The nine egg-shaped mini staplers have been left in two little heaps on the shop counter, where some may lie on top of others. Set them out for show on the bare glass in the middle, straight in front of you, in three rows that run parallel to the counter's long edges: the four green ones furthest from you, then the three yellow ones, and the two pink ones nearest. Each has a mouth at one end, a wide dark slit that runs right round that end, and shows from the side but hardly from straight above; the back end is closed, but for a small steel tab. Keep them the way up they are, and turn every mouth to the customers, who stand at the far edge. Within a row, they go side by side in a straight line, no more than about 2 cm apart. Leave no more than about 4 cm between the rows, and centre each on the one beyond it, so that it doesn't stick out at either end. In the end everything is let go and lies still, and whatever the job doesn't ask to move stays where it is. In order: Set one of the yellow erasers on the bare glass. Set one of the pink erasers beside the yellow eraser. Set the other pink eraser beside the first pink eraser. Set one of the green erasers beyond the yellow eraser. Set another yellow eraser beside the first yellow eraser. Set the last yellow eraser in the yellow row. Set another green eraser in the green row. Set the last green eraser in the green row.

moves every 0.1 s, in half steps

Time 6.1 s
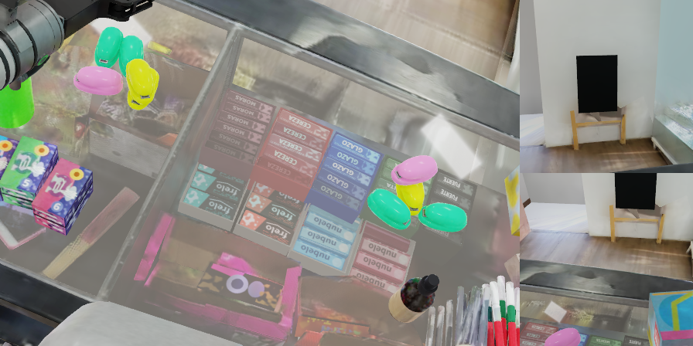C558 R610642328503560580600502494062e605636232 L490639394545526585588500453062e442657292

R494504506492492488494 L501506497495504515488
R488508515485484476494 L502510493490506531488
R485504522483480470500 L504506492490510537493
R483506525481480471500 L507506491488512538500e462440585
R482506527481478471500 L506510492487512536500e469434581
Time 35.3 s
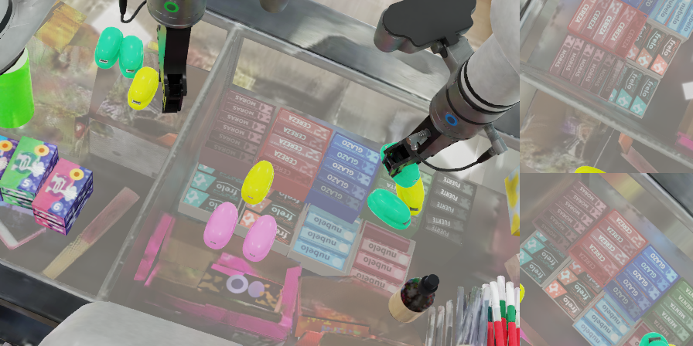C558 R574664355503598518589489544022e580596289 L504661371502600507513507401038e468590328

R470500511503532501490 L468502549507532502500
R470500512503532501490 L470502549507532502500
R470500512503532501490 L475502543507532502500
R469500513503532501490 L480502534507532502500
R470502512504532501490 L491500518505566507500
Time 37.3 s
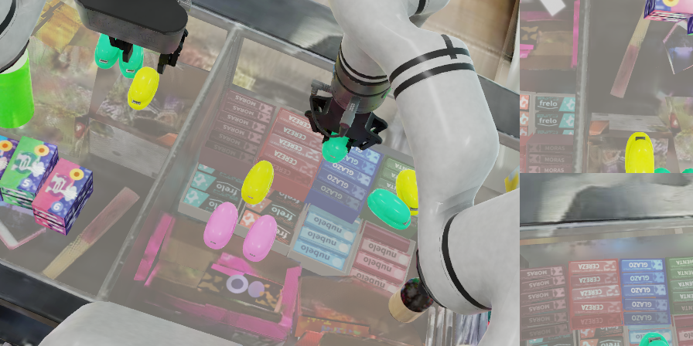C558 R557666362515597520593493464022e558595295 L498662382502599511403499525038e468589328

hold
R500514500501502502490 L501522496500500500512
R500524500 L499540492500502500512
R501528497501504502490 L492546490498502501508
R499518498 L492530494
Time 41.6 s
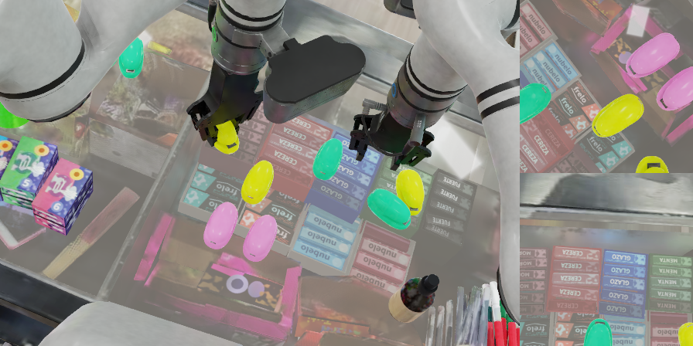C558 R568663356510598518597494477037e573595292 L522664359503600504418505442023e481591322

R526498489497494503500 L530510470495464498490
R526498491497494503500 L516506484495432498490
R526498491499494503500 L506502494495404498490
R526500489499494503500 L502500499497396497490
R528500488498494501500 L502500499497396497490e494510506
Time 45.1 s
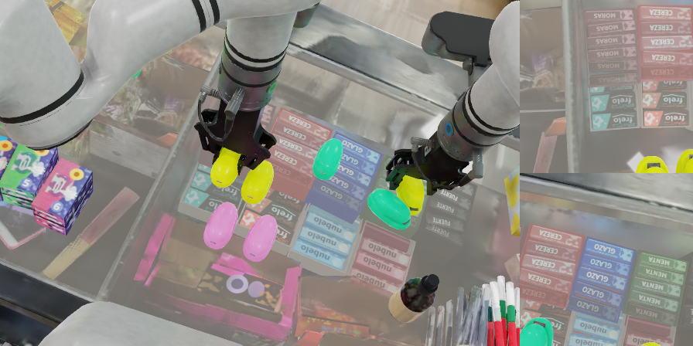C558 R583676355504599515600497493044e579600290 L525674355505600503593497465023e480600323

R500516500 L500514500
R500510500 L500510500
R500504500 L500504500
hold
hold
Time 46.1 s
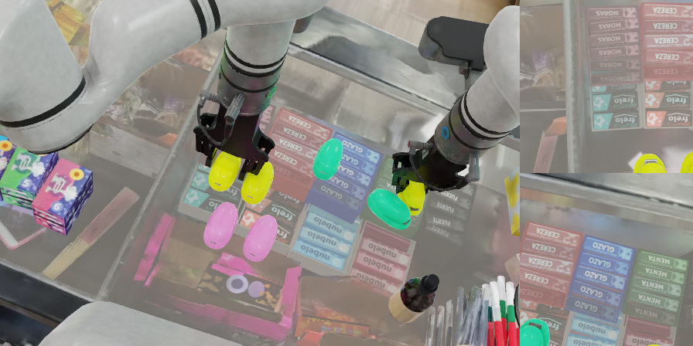C558 R583677355504599514600497493024e578601290 L525675355504600503594498465038e480601323

R500500500500500500477
R500500500500500500477
R498500501
R500492500 L502490499
R498484501 L502482499
R500462500 L500460500
R500442500 L497446499
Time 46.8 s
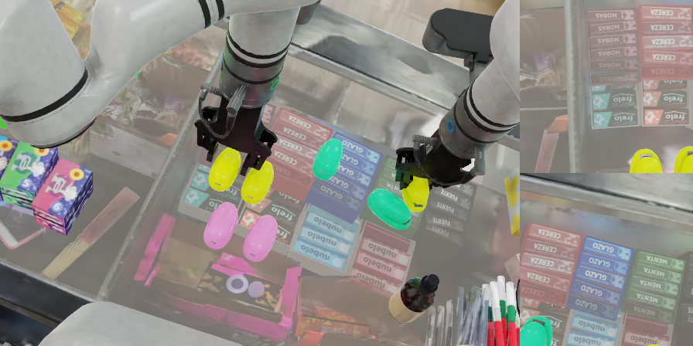C558 R583673355504599514600496493023e578598290 L525670355504600503594498465038e480598323

R499458503500454494490 L493450509504516501500
R499484503497408486490 L485464518506532500500
R499498498495398485490 L475472530507534502500
R501500497495398485490 L463478540507534502500
R500498500497398484490 L460482544507532502500
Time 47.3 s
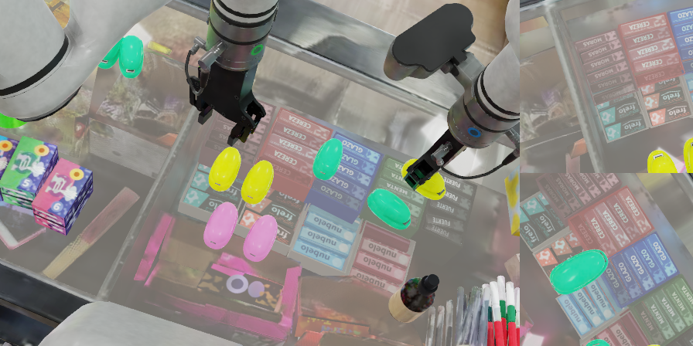C558 R583669355505599514568486572023e577595290 L520662362504600508579501439038e477594325

R501498502497398484490 L458488544508532504500
R503498501495398485490 L458490542508534504500
R500498500495400485490 L458492544508534504500
R482490498497428491490e498498501 L459494546508532504500
R473482495497458497490 L460494544508532504500
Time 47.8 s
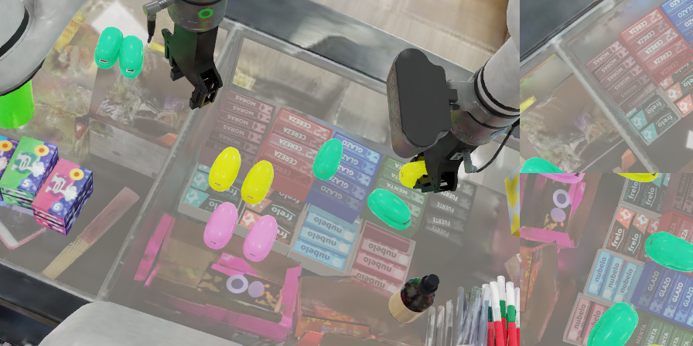C558 R581668355504599515490486599023e576594291 L509660372504599513554509416038e470593328

R461482492496464499490 L458496544508532504500
R452482489496464499490 L458498544508532504500
R443488488494462500490 L458500544508532504500
R443492488493462498490e469492509 L458500544508534506500
R443496488494464500490 L458502544508532506500
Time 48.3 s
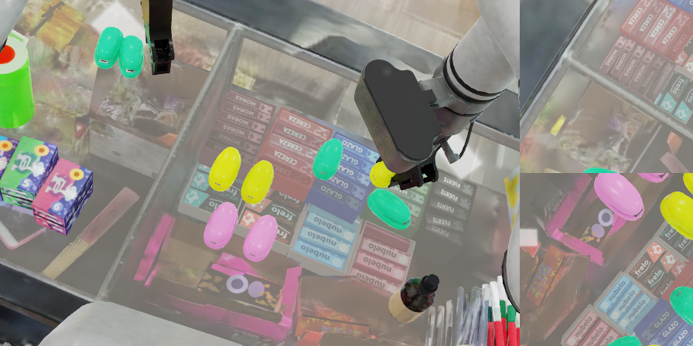C558 R569664352501599511457491590023e571592292 L499660384505598519522517404038e463593330

R443498488494462500490 L458502544506532506500
R443498488496462499490 L462504537506532506500
R442500486496462501490e482504504 L472502529508530506500
R444502486496460501490 L484502516507562514500
R449504486496464499490 L493502505505584521500
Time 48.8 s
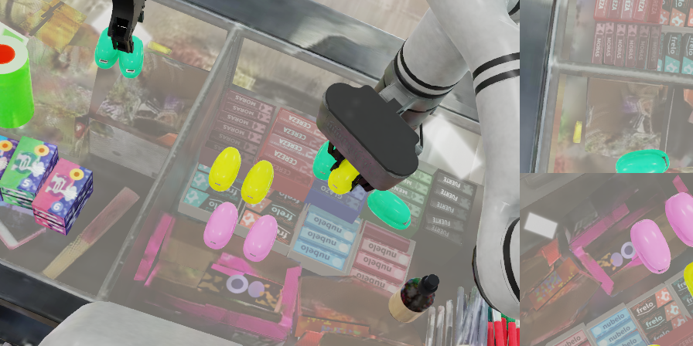C558 R556664349498600507429494570023e566592293 L492661391505597522474523406038e459593331

R465502491498478501490 L502500499502554512500
R470502493498484501490 L503498501501544510500
R474504492496482501490e480500503 L501498502502552512500
R470504492496480501490 L502498499501548510500
R477504493498486501490 L502498499503538508500
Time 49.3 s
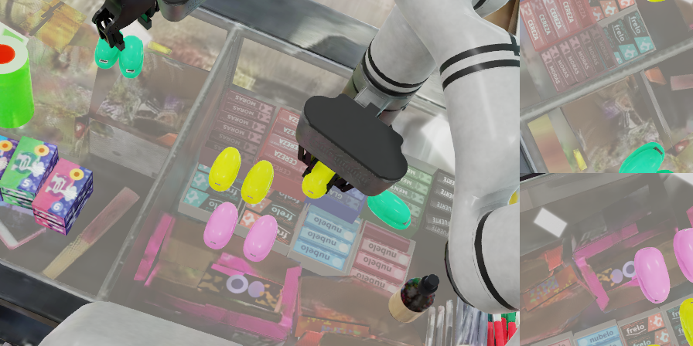C558 R549665348497600505418495556023e562592294 L493661391505598522432519429038e460592331

R483502495500492500490 L501498502502522506500
R488502496498488501490 L498500501501528508500
R487506494496484501490 L500500500501540510500
R482504496498484501490 L504500499503544509500
R482504496500482500490 L502500499503546509500
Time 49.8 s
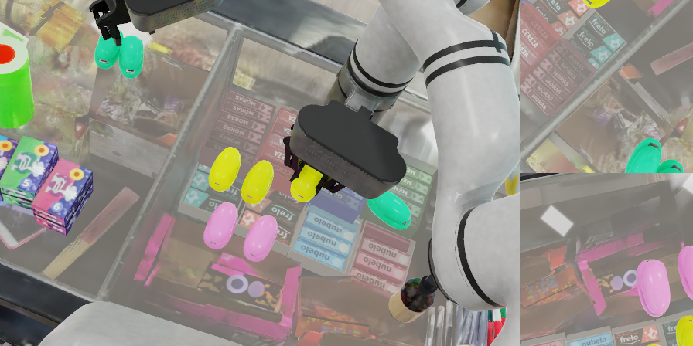C558 R545666347496600503411495545023e559592294 L493661391505597522410514458038e460592331

R487504498500488500490 L498500501501534508500
R495504498 L496500501499512504500
hold
hold
hold
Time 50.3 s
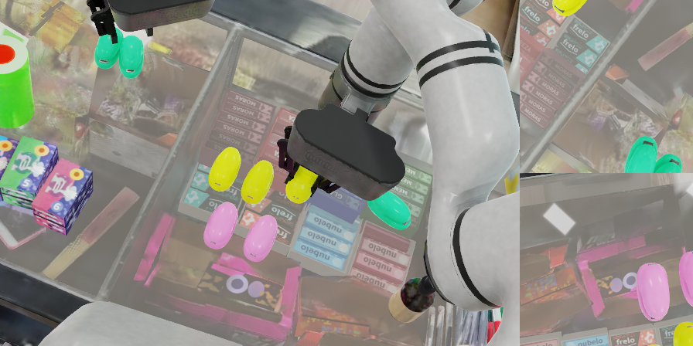C558 R544666346496600503409495542023e558593295 L492661391504598521406511467038e460592331

hold
R497514499 L506522498
R497524499498498501490 L509540497
R501528497 L506546494500502500500
R499518498e509514501 L501530496e486524503
R499516498 L498524501
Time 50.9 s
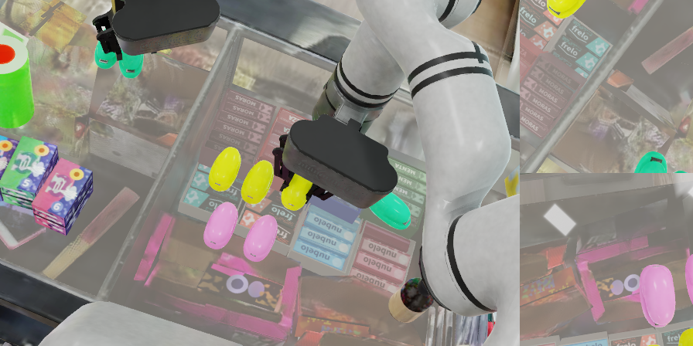C558 R544671346495600502409495541023e559595295 L494668390504597522406511468038e458597331

R500516500 L499522504
R502518499 L501522504
R502516499 L499520503
R502512499 L499518503
R502512499 L497516503
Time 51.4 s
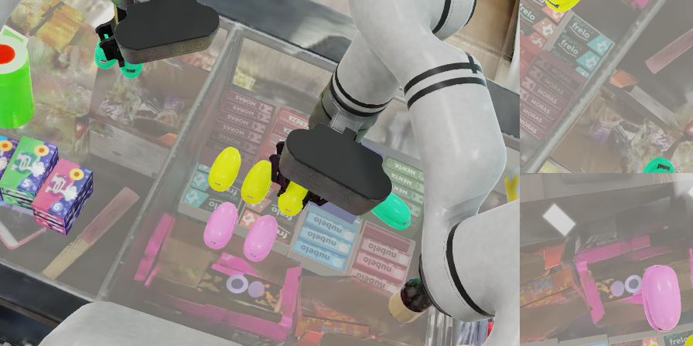C558 R544674346495600502409495541023e559597295 L495673391505597522406512468038e460599331

R502516499 L497516503
R502516499 L496514501
R502508499 L498510501
L498504501
hold
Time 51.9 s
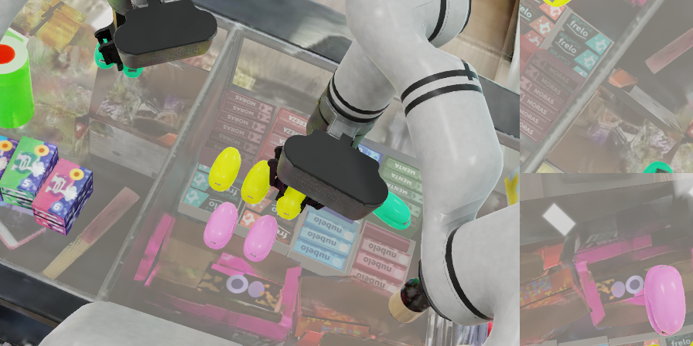C558 R544676346495600502409495541023e560599295 L494675392505597522406512468038e460600331

hold
hold
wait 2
R500500500500500500516 L500500500500500500462
R500500500500500500516 L500500500500500500462
R500500500500500500512 L500500500500500500476
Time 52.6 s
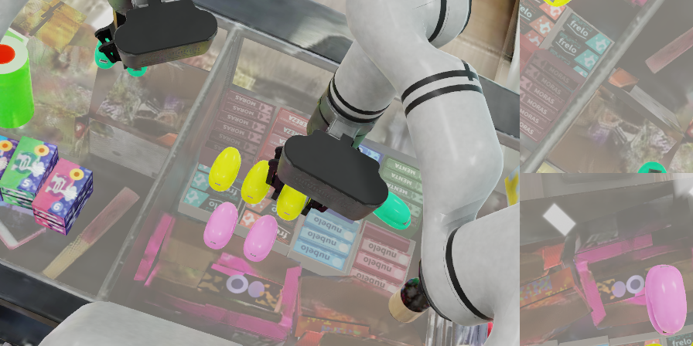C558 R544676346495600502409495541036e560599295 L494675392504597522406512468023e460600331

L500500500500500500478
L500500500500500500479
L500500500500500500479
hold
R500492500 L500492500
R500482500 L500484500
R502460499 L500462500
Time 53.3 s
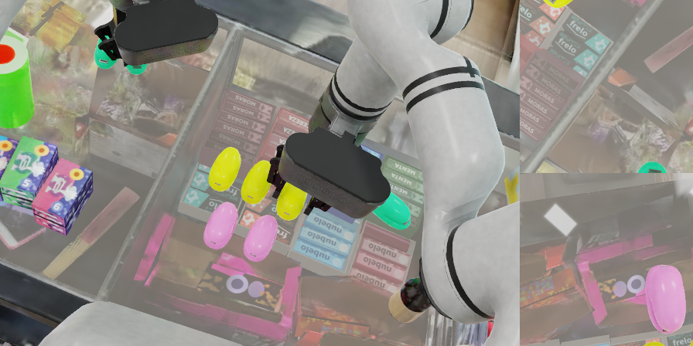C558 R544674346496600502409495541037e560598295 L494673392504598522406511468022e460599331

R500444500 L500442500
R505452502502516499500 L501458502498454488490
R510468503501532496500 L501484502497408478490
R522476501501534496500 L498498501496398476490
R530476500500536494500 L500500500496398476490
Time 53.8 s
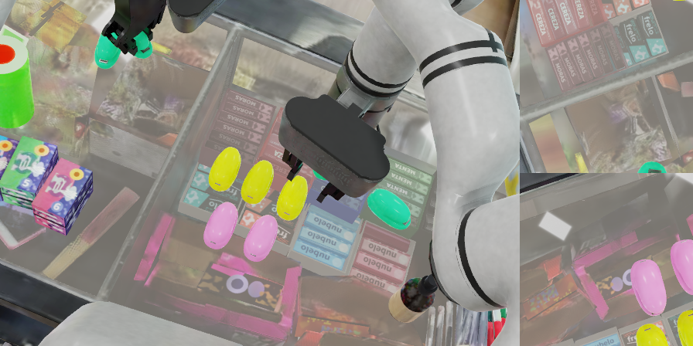C558 R547665346499600502420498560037e559592294 L495666392505597522448522418022e461595331

R537482498500534494500 L498502501496398476490
R535486498501536496500 L497502499496400476490
R538490499501536496500 L499502498494400477490
R540492499502536493500 L497502499494398477490
R540492499502536493500 L511488494496428482490
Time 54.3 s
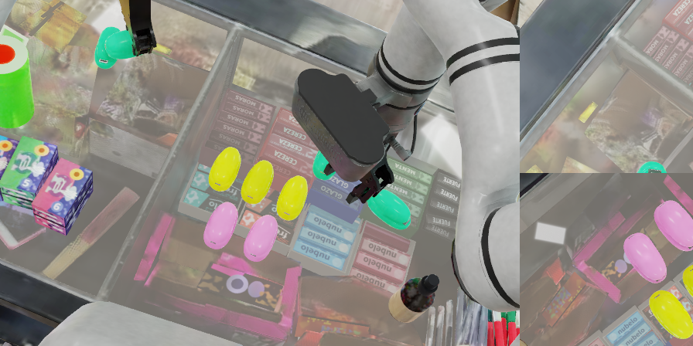C558 R557662346505600503445501584037e563591294 L494666391505597523541519411022e462596331

R540494499502534495500 L519476489498462488490
R540496499502536495500 L534472482499466490490
R542498498502536495500 L543474478499466490490
R540500499502536495500 L555480475499468490490
R539500497504536494500 L554486473499466490490
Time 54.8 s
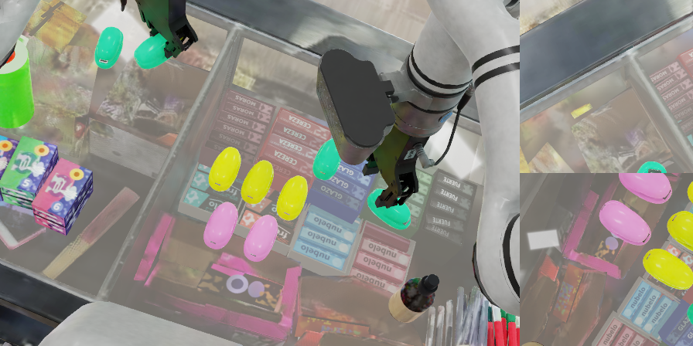C558 R567662346511599503477500597037e566591293 L504660387506597523571512431022e466593329

R539502497504536494500 L553492471499466490490
R542502498504534494500 L554496473497468491490
R534504499505536496500 L556498472497468491490
R525504500505532496500 L552500473499468490490
R515502501503520497500 L534500482500482494490
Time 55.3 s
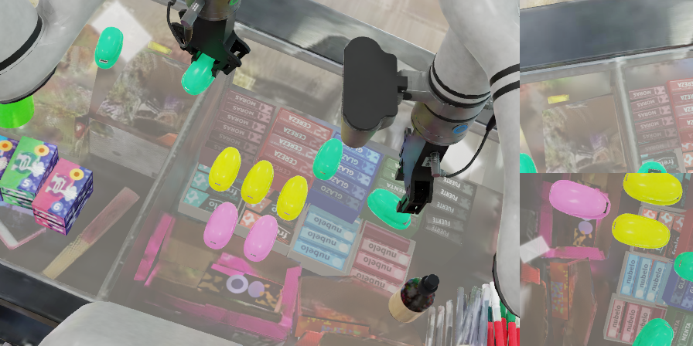C558 R575663345516599502507496600037e570593292 L516660380508597524590504456022e473593326

R504500501506528498500 L527502486499486496490e524504490
R500500500506540500500 L527504486498482494490
R500500500505534502500 L528506482499484496490
R500498500505528502500 L523504486499488496490
R498498501504518501500 L516502492499492498490
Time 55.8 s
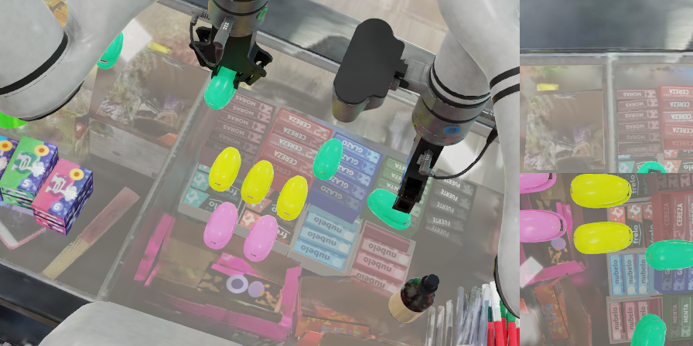C558 R575663345516599503536491593037e571593292 L522660377508597524595500468022e478594324

R502500499503520501500 L511502494499490498490
R500500500504530501500 L513502493499486496490
R500498500506532500500 L514504493498486494490
R496500499505530502500 L514504493498486494490
R499502498503528501500 L513504493499488496490
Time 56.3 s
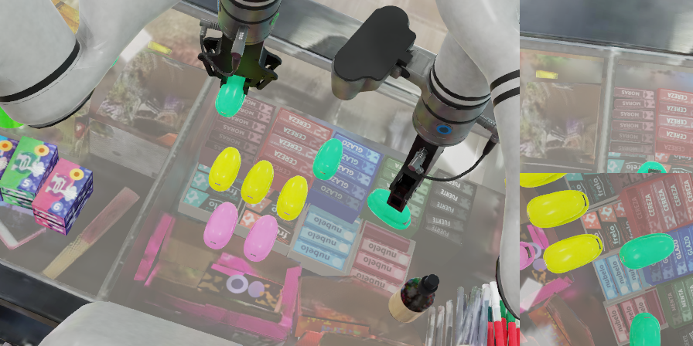C558 R576663345516599502560488579037e571594292 L525661376508597523598496480022e480593323

R500500500502514499500 L509502497499494498490
R496498501 L506500498
hold
hold
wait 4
R496522506501500502507 L503514501500502500490
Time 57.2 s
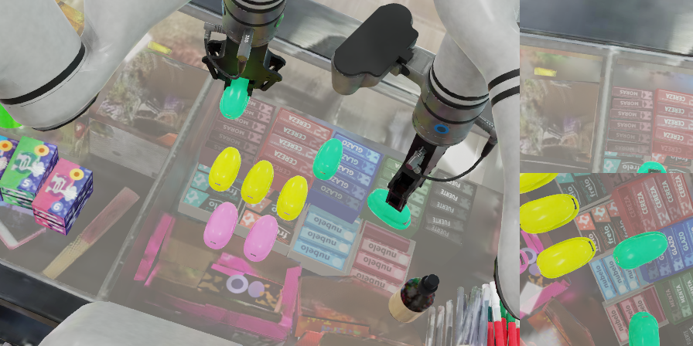C558 R575663346517599503563487577038e571594292 L526662375509597524598496481022e480594323

R493540511501500502507 L503526501500504500490
R493546509 L502528499500504500490
R496530506 L501518502
R501524502 L499516503
R503524501 L496518501
